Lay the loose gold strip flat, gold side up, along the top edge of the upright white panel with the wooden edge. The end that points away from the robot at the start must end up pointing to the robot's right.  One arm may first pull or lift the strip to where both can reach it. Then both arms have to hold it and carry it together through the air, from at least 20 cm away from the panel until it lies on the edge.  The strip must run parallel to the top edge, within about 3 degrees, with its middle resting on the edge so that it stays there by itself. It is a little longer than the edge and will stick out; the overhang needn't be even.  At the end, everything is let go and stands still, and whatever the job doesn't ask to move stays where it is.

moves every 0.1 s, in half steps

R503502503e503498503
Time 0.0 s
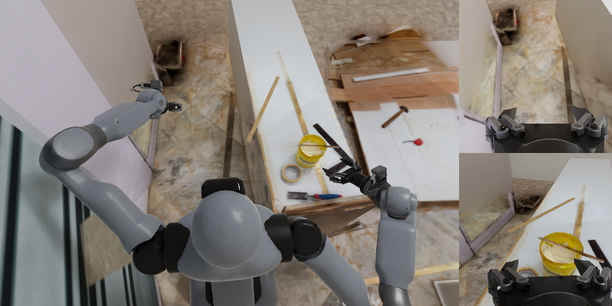C563 R600748365462557573589502545090e609721225 L428752440502584554600501495090e392649326

R510504509500498496500e513494510
R523510521500496489500e523488521
R534518532498494484500e537480533
R543522543498492479500e547474546
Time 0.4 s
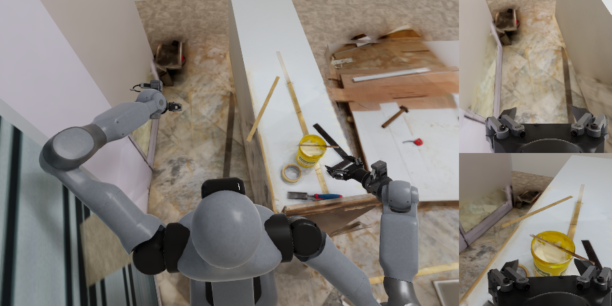C563 R604749369464560572588495548090e613719228 L428752440502584554600501495090e392649326

R549524553498488475500e553470556
R556528564499486470500e556466570
R556532575497484467500e559460582
R556536585498480464500e558458597
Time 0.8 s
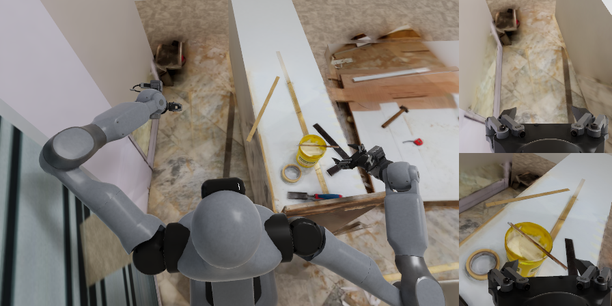C563 R615754382471567568579477557090e624711242 L428752440502584554600501495090e392649326

R550536596498476462500e553456610
R546540604497474460500e547456623
R535540615498470458500e537458636
R524544620497466456500e526460645
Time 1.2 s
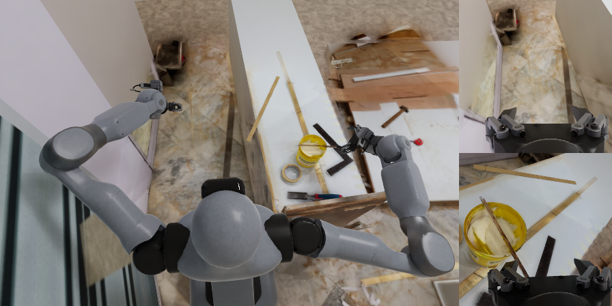C563 R623762408480576562551454573090e634702272 L428752440502584554600501495090e392649326

R508546626497462454500e513464654
R493548628497460454500e498470660
R477548630497456454500e481478663
R461552628495454455500e464482663
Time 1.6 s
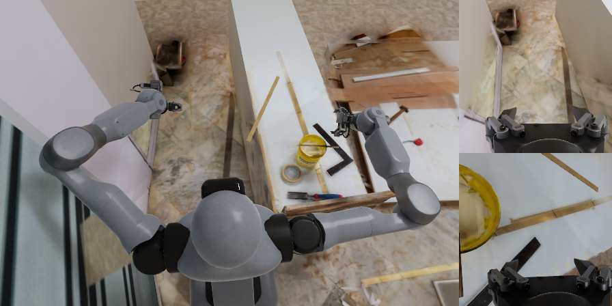C563 R621771431488582556513445583090e634696300 L428752440502584554600501495090e392649326

R445552626495452455500e448488661
R429554619494452457500e434496652
R418558606492450460500e422504644
R406558598492450460500e410510631
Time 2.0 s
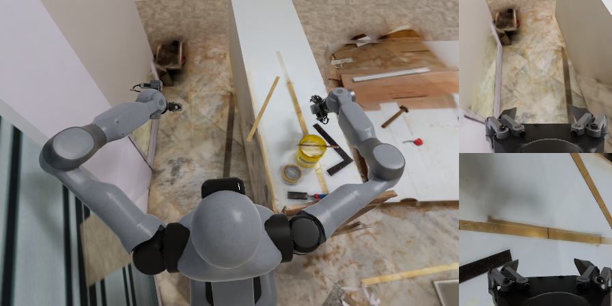C563 R602783459496587549459454579090e618695335 L428752440502584554600501495090e392649326

R399556586493452462500e401516619
R390554574494454464500e395518605
R388550564493456466500e390522592
R387548552492458469500e389526579
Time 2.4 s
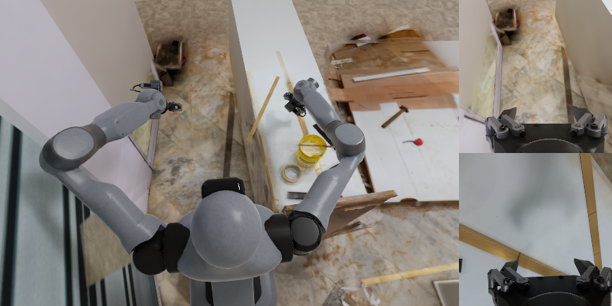C563 R578793474503589545425473560090e597699356 L428752440502584554600501495090e392649326

R392542543494462470500e394526562
R399536532495464472500e399524549
R406530523495468476500e408522539
R416526516494474481500e417520529
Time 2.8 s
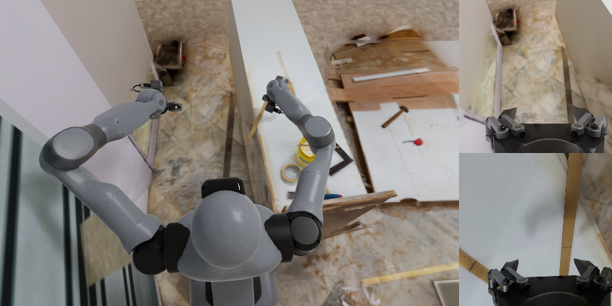C563 R556800480509590543408491539090e577703366 L428752440502584554600501495090e392649326

R431520511495478483500e428518520
R445516507498484486500e445514513
R461510505498488490500e461510509
R479508502498492494500e476508505
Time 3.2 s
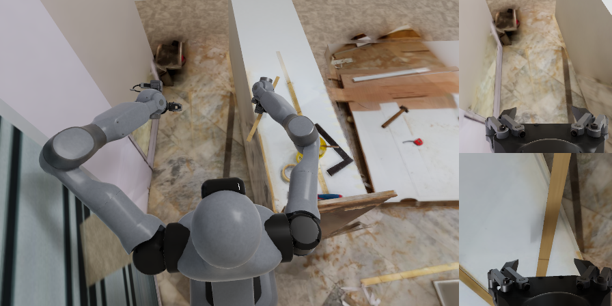C563 R545803481512590542404500528090e566706369 L428752440502584554600501495090e392649326

R496502501e492502501
hold
hold
hold
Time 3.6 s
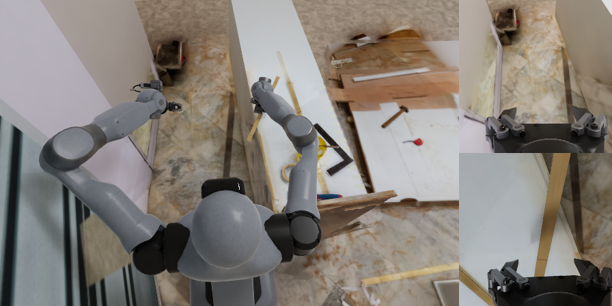C563 R545803481512590542404500527090e565707369 L428752440502584554600501495090e392649326

hold
R503508503504506499460
R505516507507512497460
R500524504509512496463
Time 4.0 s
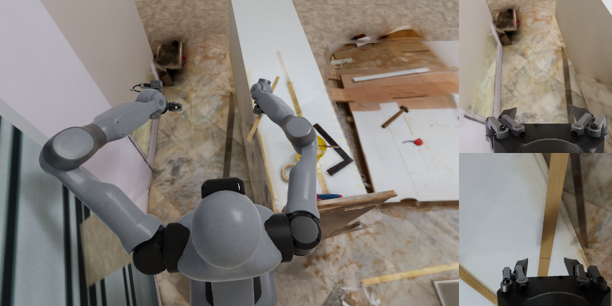C563 R546804482515588544405500531060e565707369 L428752440502584554600501495090e392649326

R496524501507512497483
R498520501507512497494
R498518501507510497500
R498514501506508498500
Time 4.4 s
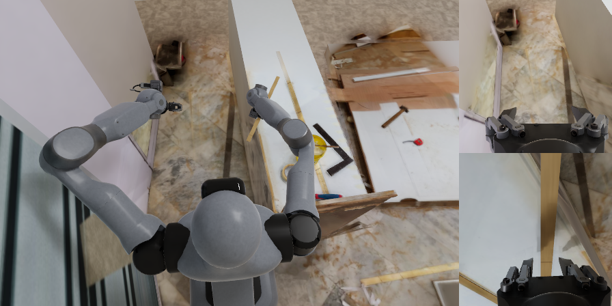C563 R546808483521585548408500540043e562711369 L428752440502584554600501495090e392649326

R497512499
R498512501
R501508502e488496503
R498508501e488494503
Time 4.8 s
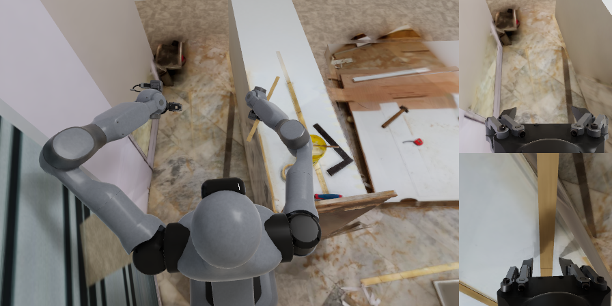C563 R546811482522585548409500541043e561712369 L428752440502584554600501495090e392649326

R501504504
R501502504
hold
hold
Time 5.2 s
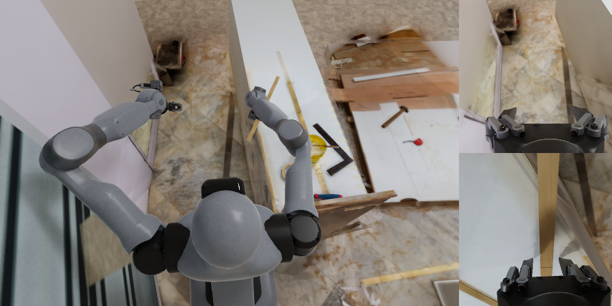C563 R546811483522584549409500541043e560712370 L428752440502584554600501495090e392649326

hold
R499502498500500500460
R499502498500500500460
R499500498500500500470
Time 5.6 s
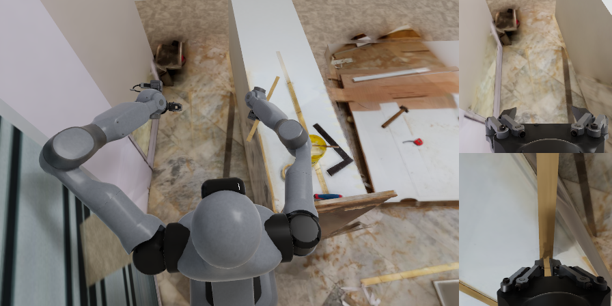C563 R546811483522584549409500541005e560712370 L428752440502584554600501495090e392649326

R500500500500500500490
hold
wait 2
R500492500
R500484500
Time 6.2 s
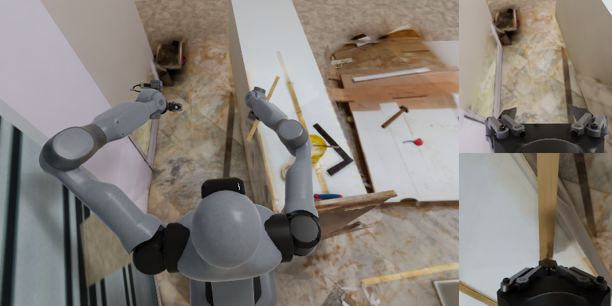C563 R546811483522585549409500541000e560711370 L428752440502584554600501495090e392649326

R497466493
R492452486
R490468491
R488488498
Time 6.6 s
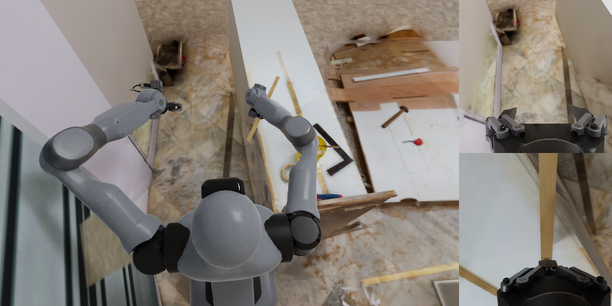C563 R546804481522584549409500541000e564706370 L428752440502584554600501495090e392649326

R495500498
hold
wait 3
R500508504500500500540
R501518508500500500540
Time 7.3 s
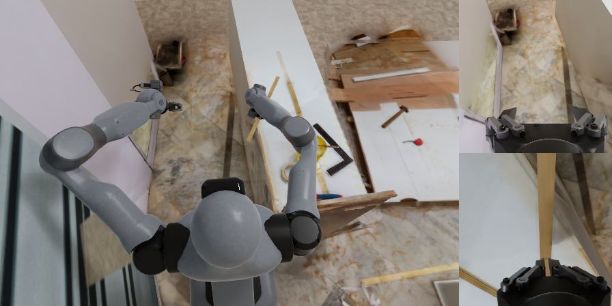C563 R545805482522584549409500541018e564707370 L428752440502584554600501495090e392649326

R503524507498498501534
R504522505499500498514
R507516506
R501514504
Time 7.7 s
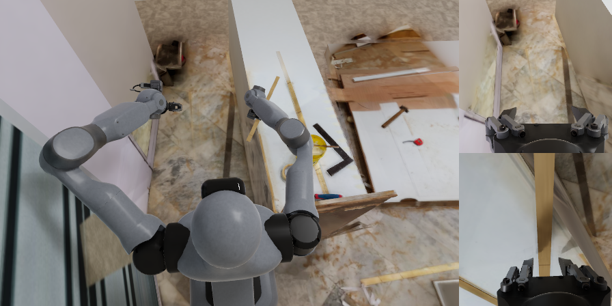C563 R545809482522585548409500541042e561710370 L428752440502584554600501495090e392649326

R505512502
R504510500
R500510500
R500510500
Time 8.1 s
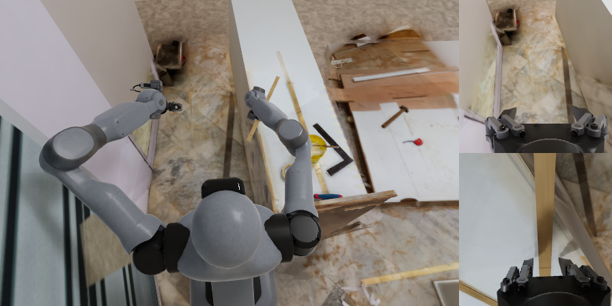C563 R545811483522585549409500542042e559712370 L428752440502584554600501495090e392649326

R503512501
R503508501
R502504499
R501504497
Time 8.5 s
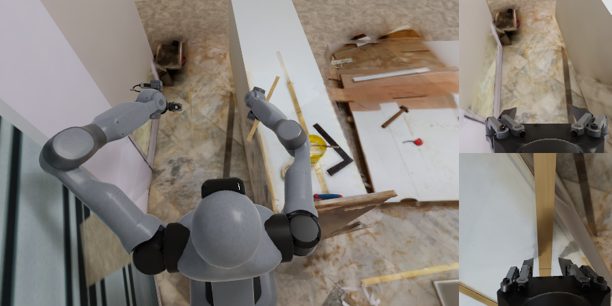C563 R545812483522584549409500541042e559712370 L428752440502584554600501495090e392649326

R501504497
R501504497
R501504497
R501504497
R501504497
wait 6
R500504500498498501460
R500504500498498501460
R499502498500500500470
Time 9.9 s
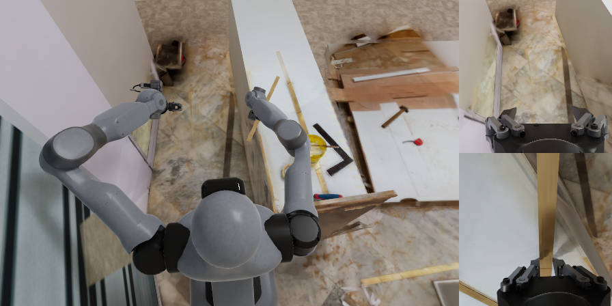C563 R546812483522584549409501541022e559712370 L428752440502584554600501495090e392649326

R497502497500500500480
R497502497498500501479
R497502499498500501479
R497494499
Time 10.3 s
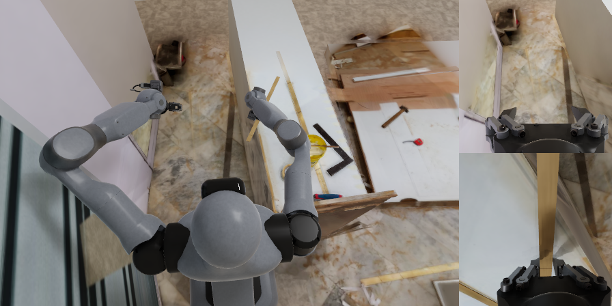C563 R546812483522584549409501541022e559712370 L428752440502584554600501495090e392649326

R497486499
R494468491
R494448490
R494456500
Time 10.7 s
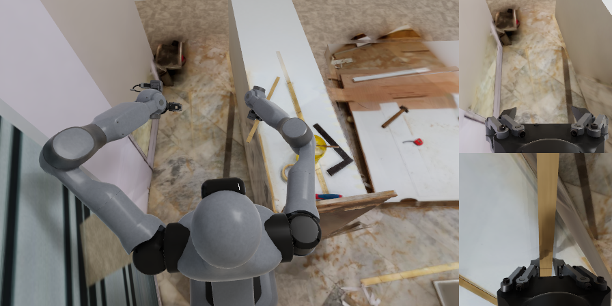C563 R545808480522585547409501541022e563708370 L428752440502584554600501495090e392649326

R494476507
R500490506
R503488507
R504488509
R504488509
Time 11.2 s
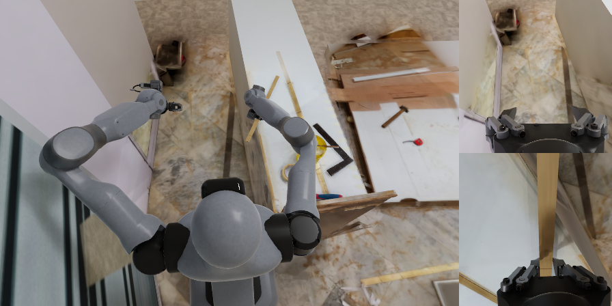C563 R544807480522585547409501541022e563707370 L428752440502584554600501495090e392649326

R503490507
R500492504
R501496504
hold
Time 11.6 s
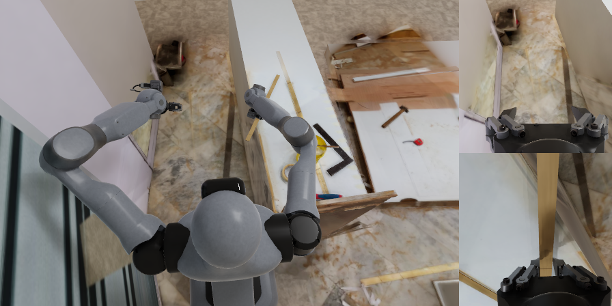C563 R545806481522585548409501541022e563707370 L428752440502584554600501495090e392649326

hold
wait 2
R496492500e504492500
R486472502503500503490e505474502
R474446504508500503490e509448501
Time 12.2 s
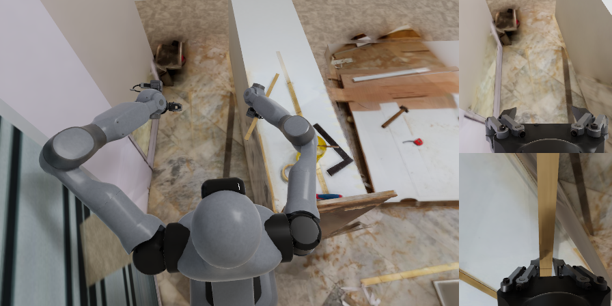C563 R543802481521584549409499541022e564703370 L428752440502584554600501495090e392649326

R472424500510500503490e509426501
R475412486508504503490e511406496
R494404470505508502490e514390488
R519406451504514500490e517376478
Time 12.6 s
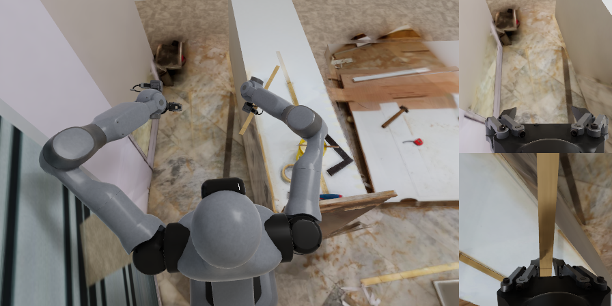C563 R538786479520583553411493545022e566687369 L428752440502584554600501495090e392649326

R550412430504520499490e518368465
R581420407499528496490e519366451
R613428384496536495490e521368440
R635436364496544495490e520374427
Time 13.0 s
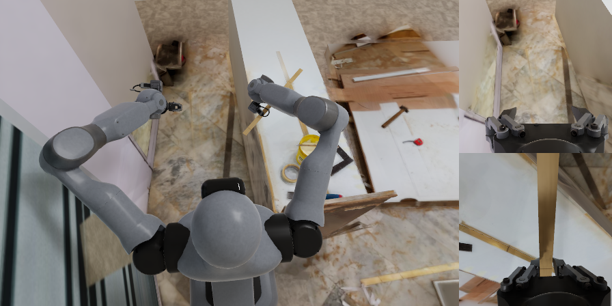C563 R556767458533582546425493566022e570657358 L428752440502584554600501495090e392649326

R649446341494552496490e521384418
R652454325492556497490e521396414
R642462316492558497490e521410412
R624470314493556499490e519424413
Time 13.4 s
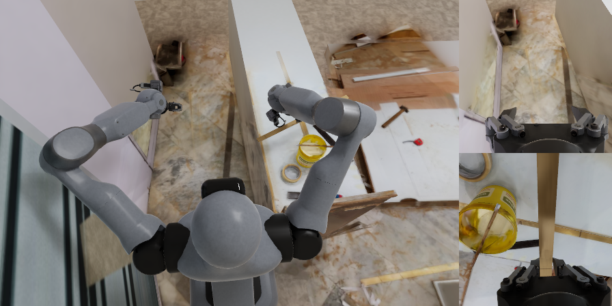C563 R585758423549583525459497591022e574637341 L428752440502584554600501495090e392649326

R598478327492550501490e517440420
R573484350494542500490e514454432
R549490386496532501490e510468449
R527498429496518501490e507482469
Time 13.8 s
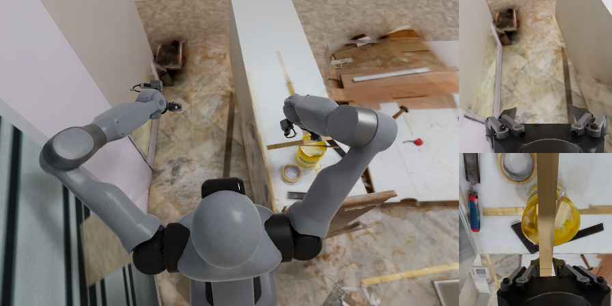C563 R598755397553584509484500599022e576628329 L428752440502584554600501495090e392649326

R512500471498508501490e504494488
R503502490
R502500495
R502500495
R502502495
R502502495
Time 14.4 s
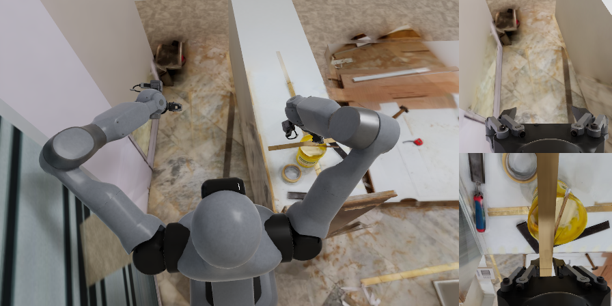C563 R599755394553585507487500599022e577628327 L428752440502584554600501495090e392649326

hold
hold
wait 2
L519502484496504491500
L541502468493506483500
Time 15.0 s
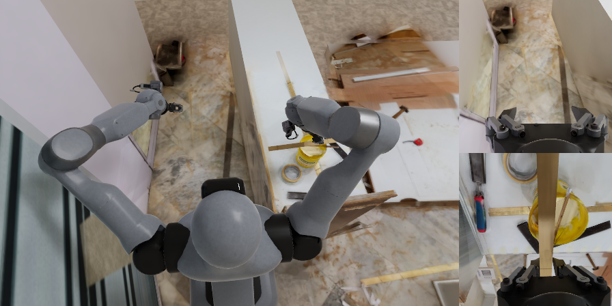C563 R599755394553585507487500599022e577628327 L430753438506585553600497493090e391650325

L553502459491508478500
L562500456490510476500
L553500459491508478500
L555500459491508478500e491498489
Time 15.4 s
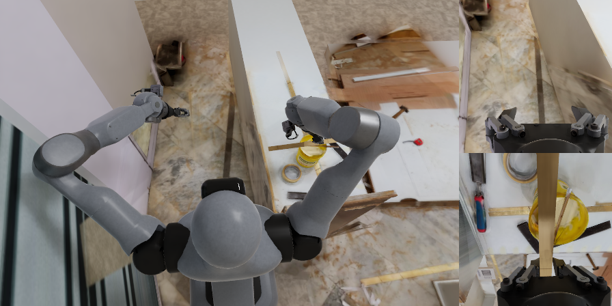C563 R599755394553585507487500599022e577628327 L442753430524586546597480488090e387651322

L558502457490508476500e494498490
L550504458489508478500
L550504458489508478500
L556504458490510476500
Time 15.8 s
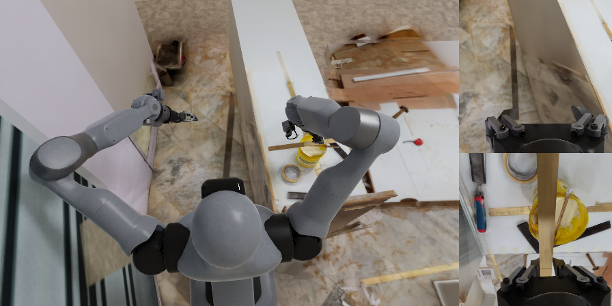C563 R599755394553585507487500599022e577628327 L453753421540583538591463484090e385652320

L557504460491510478500
L555506461489508478500e500504504
L562502460488508477500e503502507
L552506462489508478500
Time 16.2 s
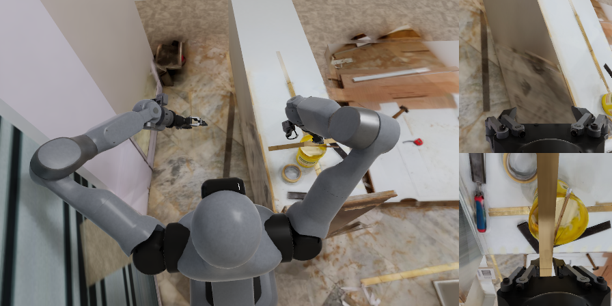C563 R599755394553585507487500599022e577628327 L466754413556577529583447482090e384654321

L553508461489508478500
L560506461488510477500
L560502461491510478500e506508515
L558504466491508478500e509508518
